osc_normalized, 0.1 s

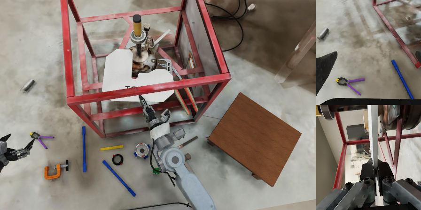R 511 -40 438, 95 32 -7, -7 0 -100, 4. L 420 469 367, 76 -28 -58, -34 -94 0, 101. Camera 170 -26 1297, 32 -9 -94, -14 -99 5

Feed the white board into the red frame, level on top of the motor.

[0.082, -0.020, -0.012, 0.007, 0.004, -0.003, 1.00, 0.000, 0.000, 0.000, 0.000, 0.000, 0.000, -1.00]
